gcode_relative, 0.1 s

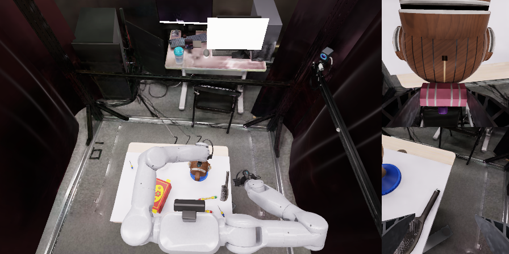R 368 -308 202, 57 13 -81, 26 -97 3, 78. L 500 -53 226, 34 -4 -94, 14 99 1, 52. Camera -105 -16 1518, 54 3 -84, 4 -100 -1

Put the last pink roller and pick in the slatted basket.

T2 G91 G1 X2.3 Y-0.7 Z2.7 A0.0 B0.0 C0.0 S10.6
